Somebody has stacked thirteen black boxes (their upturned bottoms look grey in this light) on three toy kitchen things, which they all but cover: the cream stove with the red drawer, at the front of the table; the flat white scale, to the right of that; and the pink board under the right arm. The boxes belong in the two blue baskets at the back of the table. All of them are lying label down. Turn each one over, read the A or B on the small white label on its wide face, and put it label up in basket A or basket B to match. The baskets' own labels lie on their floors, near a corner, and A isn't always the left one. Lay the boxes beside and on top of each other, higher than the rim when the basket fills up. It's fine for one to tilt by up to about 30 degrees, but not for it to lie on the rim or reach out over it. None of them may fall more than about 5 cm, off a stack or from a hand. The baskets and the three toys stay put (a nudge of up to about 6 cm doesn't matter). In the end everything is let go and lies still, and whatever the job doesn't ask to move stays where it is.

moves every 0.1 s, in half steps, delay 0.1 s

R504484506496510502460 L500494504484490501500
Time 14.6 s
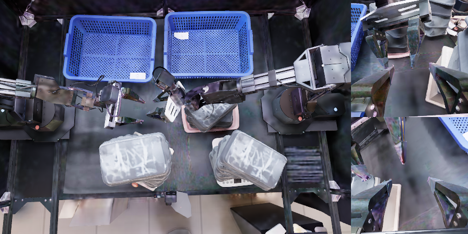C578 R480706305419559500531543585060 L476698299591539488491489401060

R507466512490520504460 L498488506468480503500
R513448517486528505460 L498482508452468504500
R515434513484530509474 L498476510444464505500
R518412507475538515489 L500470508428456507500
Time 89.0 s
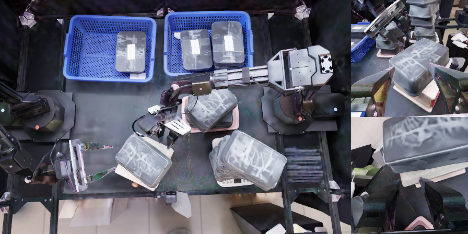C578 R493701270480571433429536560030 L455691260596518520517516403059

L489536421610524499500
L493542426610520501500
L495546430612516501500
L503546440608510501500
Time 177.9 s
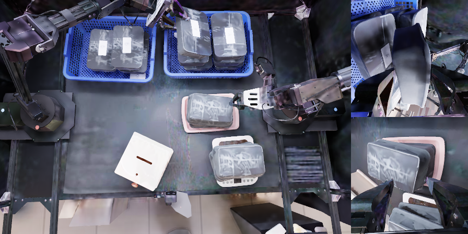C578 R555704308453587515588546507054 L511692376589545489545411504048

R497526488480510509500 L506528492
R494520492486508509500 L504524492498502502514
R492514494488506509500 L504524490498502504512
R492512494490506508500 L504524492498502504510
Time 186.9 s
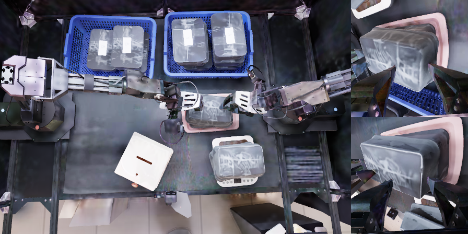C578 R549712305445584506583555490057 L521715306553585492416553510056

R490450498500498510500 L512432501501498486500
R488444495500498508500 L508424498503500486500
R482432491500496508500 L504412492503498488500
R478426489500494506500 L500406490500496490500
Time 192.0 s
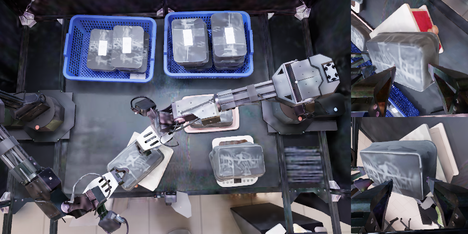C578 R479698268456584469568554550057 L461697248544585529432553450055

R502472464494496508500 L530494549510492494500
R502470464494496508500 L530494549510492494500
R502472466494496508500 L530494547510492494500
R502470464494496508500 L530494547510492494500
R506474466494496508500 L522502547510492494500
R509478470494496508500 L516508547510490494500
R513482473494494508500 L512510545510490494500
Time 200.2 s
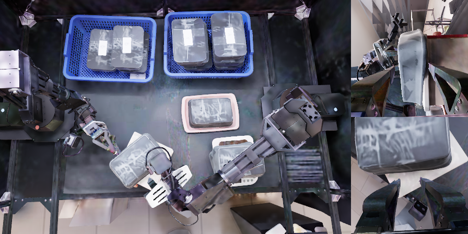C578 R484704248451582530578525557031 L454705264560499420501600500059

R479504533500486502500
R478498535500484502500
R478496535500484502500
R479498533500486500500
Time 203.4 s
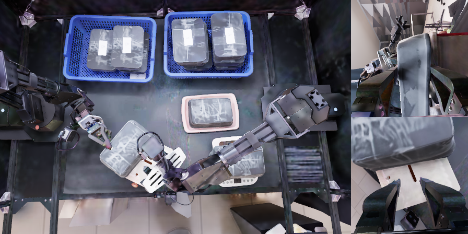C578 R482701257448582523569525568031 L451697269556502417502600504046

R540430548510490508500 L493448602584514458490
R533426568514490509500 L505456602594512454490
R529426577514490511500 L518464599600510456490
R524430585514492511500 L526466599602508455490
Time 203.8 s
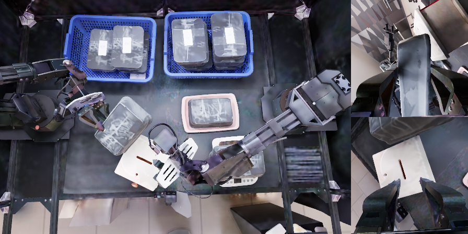C578 R489688264442578524563524574031 L450689285553530421527583549046

R524432585514492511500 L532470596604508457490
R522434583513492513500 L538472594604506459490
R520436583513492513500 L542470592604508461490
R518436581513492515500 L542468588606510465490
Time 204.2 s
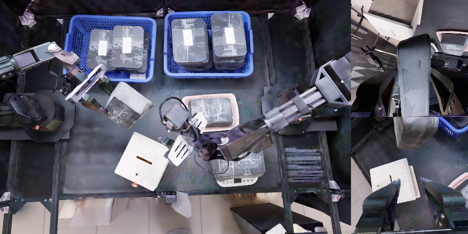C578 R493674280434570527557523579031 L455685302562559447545528585046

R516438581515492515500 L544462586608512467490
R513440579515490515500 L544458586608514469490
R509448570515490515500 L544454582609518473490
R503454562515490515500 L544446582611518475490
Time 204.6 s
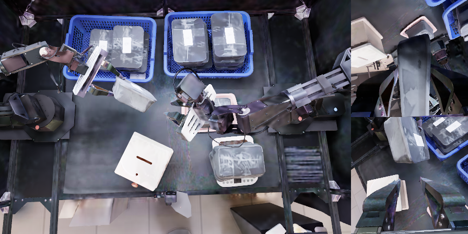C578 R497660295426560529550521584031 L461681316571569485551464578046

R498466546513492513500 L543446570605522479490
R496476534512492509500 L539444564601524480490
R495488524510494506500 L532450549585520486490
R493492522508496504500 L526454537569518489490
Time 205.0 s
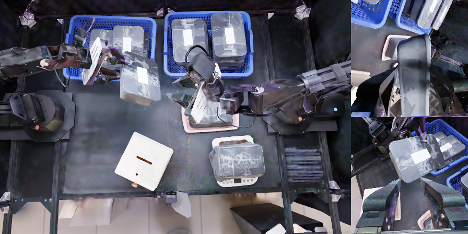C578 R499651304419551529544519588031 L467675328578560516552423536046

R490502510506498500500 L523464527556516495490
R490512502 L519470523548514496490
R488516495 L515476513532510497490
R490516496 L510484506518506497490
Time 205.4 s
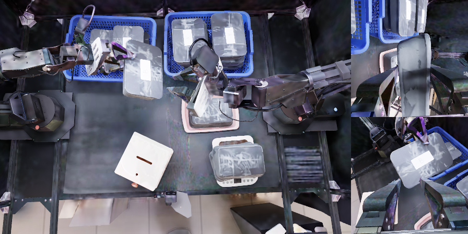C578 R499649307418548530543518588031 L470671333582551527551414507046

R490516496 L506488502508504496490
R488516495 L504490502506502498490
R490516496 L504492502
R492514496 L504492502
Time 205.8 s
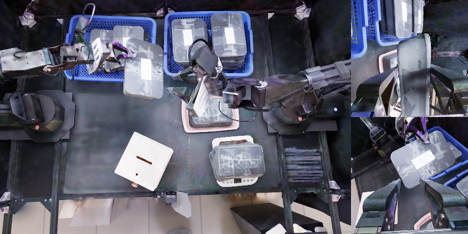C578 R499649307418548530543518589031 L470670333582549528551414503046

R494508498 L504492500
R496502498 L504492500
R498502496 L504494498
L502494500
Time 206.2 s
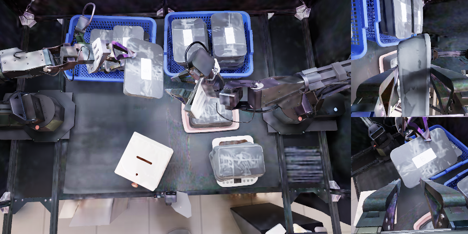C578 R498651307419549530543517589031 L471670333582549528551414502046

L502494500
L500496502
hold
hold
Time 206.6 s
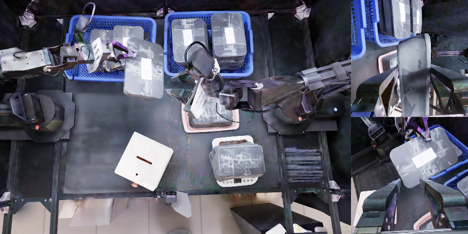C578 R498651307419549530543516589031 L471669333583549528550414501046

hold
R508510498494500500523 L485506513496496504490
R518520497490502498523 L469514525494494508490
R536536500482506495513 L438524551489488516490
R548544504478508493500 L413534570485484519490
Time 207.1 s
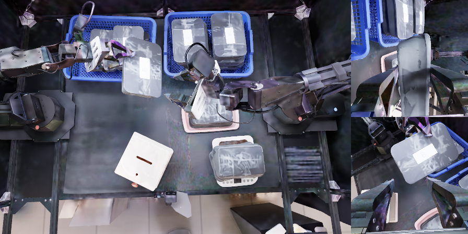C578 R499653306419551529544519588053 L468670335581552528553415503046

R562560503472512489500 L394544583483484523490
R572572505466514488500 L386548585483486523490
R582582504463518486500 L384548585485492519490
R584586506463520486500 L388546581487498515490
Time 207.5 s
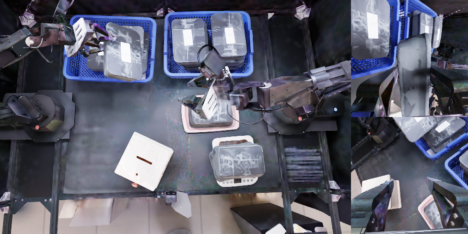C578 R509663305424560524550531581054 L450676351571564530564424511046

R584588508465522484500 L388548581491504512490
R586590508465522484500 L390544585496510508490
R586590508465524482500 L396542583504516502490
R586590508465526482500 L402544580508520498490
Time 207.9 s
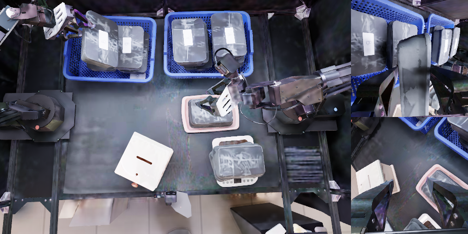C578 R523678305432571518562543566054 L430684367566570527572431507046

R584592506465528482500 L440552553506516494490
R584592506465528482500 L471562531502510494490
R582596504467530484500 L504566510500504494490
R582596504467532484500 L516572497
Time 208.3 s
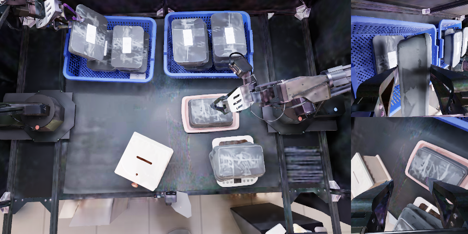C578 R538692305441580511575549545054 L419694378568569524572431495046

R576598501469530487500 L520562491
R572600503469530487500 L525554487
R558594505470530493500 L521538487
R546588504474528497500 L515528487
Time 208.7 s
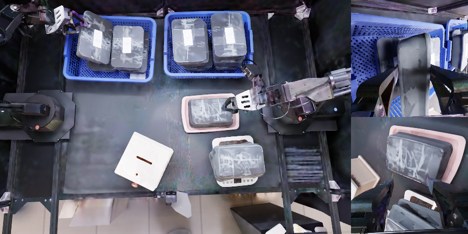C578 R549707305448585505584551521054 L422704378568568525571430495046

R532572501480520501500 L509516488
R522558501484516503500 L505510488
R516548503488512501500 L505508486496500498514
R514542505490512502500 L507506486496502498514
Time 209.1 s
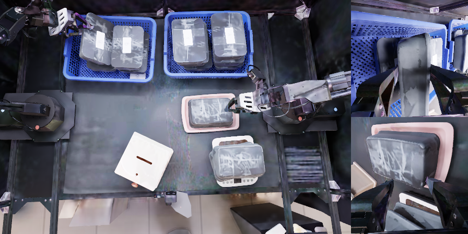C578 R553718305445584500583555506054 L423706379568568525571430496046

R512530505494508500500 L505504486496502498512
R512522505496506496500 L503504486
R512518505498504494500 L486502491496500502500
R510516504498504494500 L470498495498500504500
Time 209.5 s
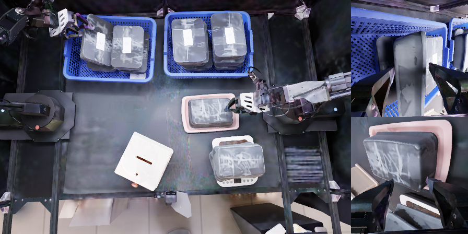C578 R554720305443582499582557501054 L423707377569569524571430496058

R512518505500502494500 L450488500500498506500
R510516504500504494500 L436478503500498508500
R508512504 L446454506500498502500
R506508502 L456436508502498496500
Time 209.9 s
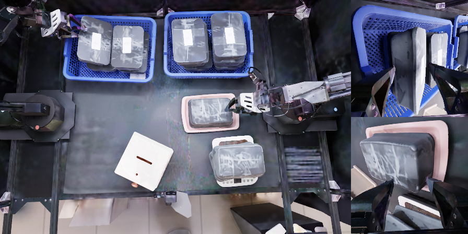C578 R554721305444583500583556500054 L415705376567571522574432497059

R504504502 L470438507502498494500
L476446507
L486466507
L492480506
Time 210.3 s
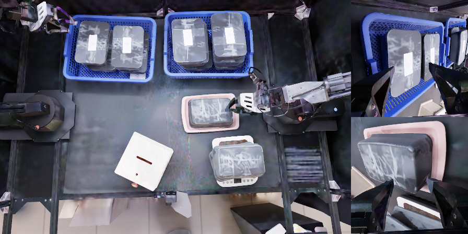C578 R555722306445584500584555500054 L411697376568569523572430497059

L494488506
L494490506
L494492508
L496492508
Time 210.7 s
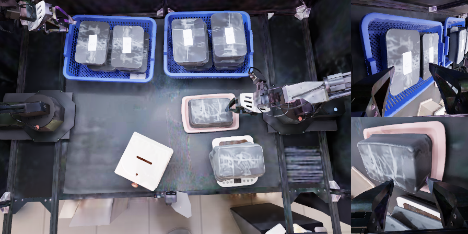C578 R555722306445584500584555500054 L411696376568569523572430496059

L496494506
L498496504
hold
hold
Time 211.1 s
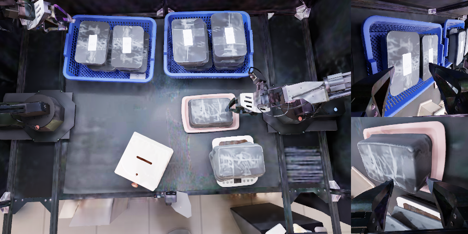C578 R555722306445584500584555500054 L410695377568569524572431497059

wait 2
L517504489506512504494
L535508476512524511494
L566516451523546519500
L589524432531564523500
L608530417539580526500
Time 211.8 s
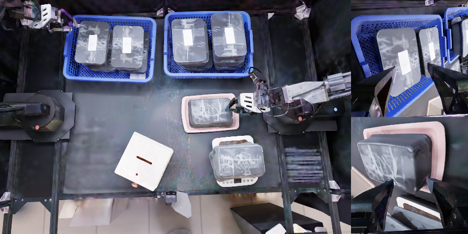C578 R555722306445584500584555500054 L417695373566572520575438477053

L616532409543588526500
L622532405547594524500
L622532403549596520500
L620534405549596516500
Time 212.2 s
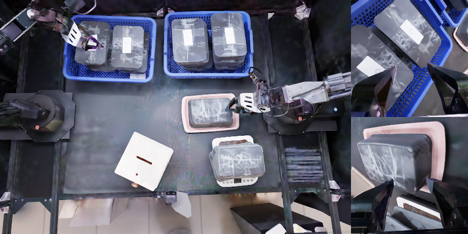C578 R555722306445584500584555500054 L438699358562578506555463425053

L618536405549596514500
L622530411554594510500
L624528415556596506500
L626530418558594505500
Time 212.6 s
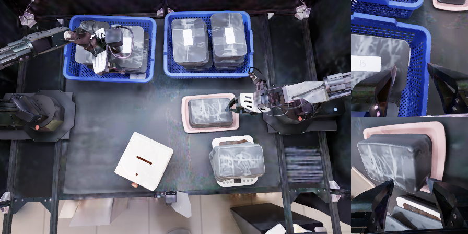C578 R555722306445584500584555500054 L460704342557582497502495400053

L626530420560594503500
L626534420560592501500
L626536420558588499500
L626542422554582498500
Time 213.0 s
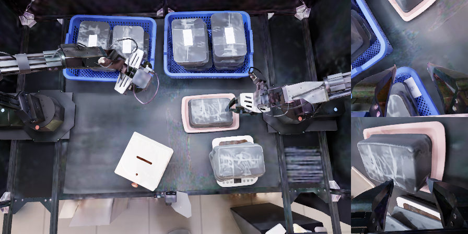C578 R555722306445584500584555500054 L482709328553585496447529421053

L628542420550578496500
L622544423546570496500
L615542425544564496500
L597532438536552494500
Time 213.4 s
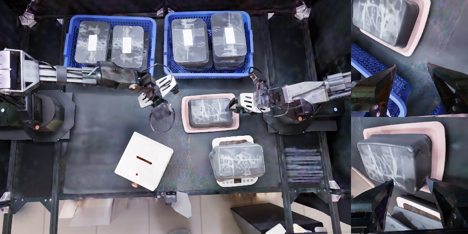C578 R555722306445584500584555500054 L504717315552585497419548465053

L578528447530542495500
L560520461522530495500
L550514466518526495500
L529504477512516497500
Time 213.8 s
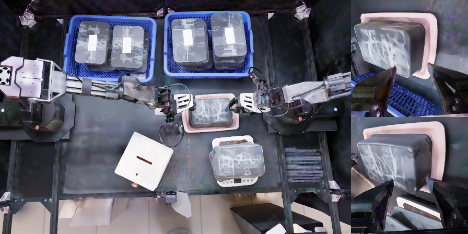C578 R555722306445584500584555500054 L517723307553585499415553494053

L515496483506508496500
L504494492
L504492492
L502494492
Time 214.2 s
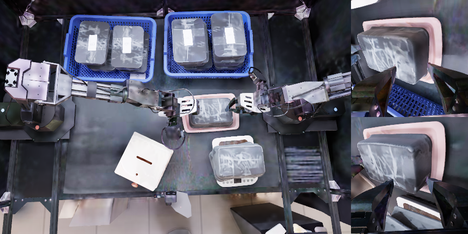C578 R555722306445584500584555500054 L520724305554584500416554501053

L502494492
L500496492
L500496496
hold
